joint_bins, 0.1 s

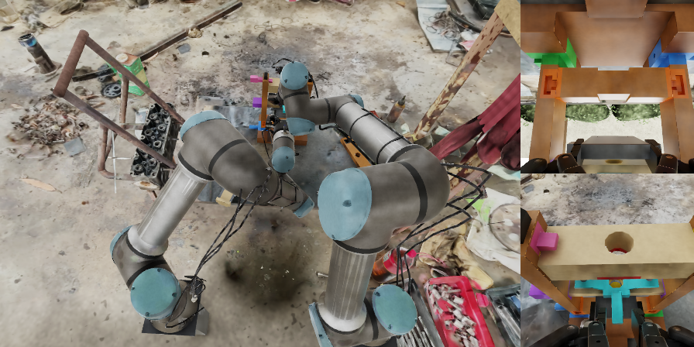R joints 105 -69 92 -143 -98 -165, 685 -21 227, 52 0 -86, -3 -100 -1, 30. L joints 41 -45 103 -216 -44 -17, 715 -21 148, 96 -1 -27, 1 100 0, 67. Camera -135 47 1015, 54 1 -84, 6 -100 2

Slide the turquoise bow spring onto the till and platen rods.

128 128 128 128 128 128 86 128 128 128 128 128 128 95
